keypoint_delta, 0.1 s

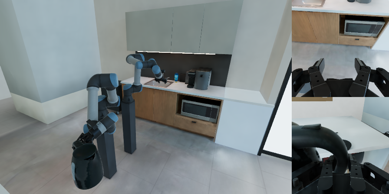R -413 590 685, -65 35 -68, -72 0 69, 23. L 189 441 1596, 32 66 68, 91 -2 -41, 62. Camera 796, 0 36 93, 100 0 0

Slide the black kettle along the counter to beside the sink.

R571496589537499483564499442 L505500475485507504490507491
